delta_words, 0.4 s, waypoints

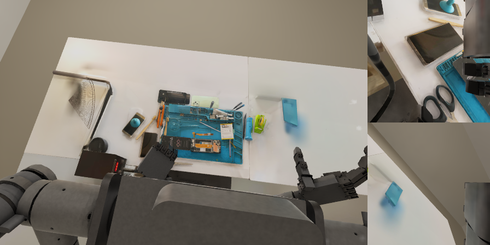R 516 728 93, 12 37 92, -99 2 12, 162, tips -100 4 163, -213 -171 120, -193 -197 119, -52 -80 42, -35 -102 40. L -111 978 87, -25 96 10, -10 -13 99, 76, tips -107 43 150, -142 126 146, -117 143 148, -47 84 40, -29 104 40. Camera 1035, 0 96 30, 100 0 0

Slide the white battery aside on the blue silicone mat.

R right 0 close 3t500500500i500500500m501501501r500500499l500500500 L up 3 away 1 tipaway 0 close 2t500500500i500500500r500500499l500500499
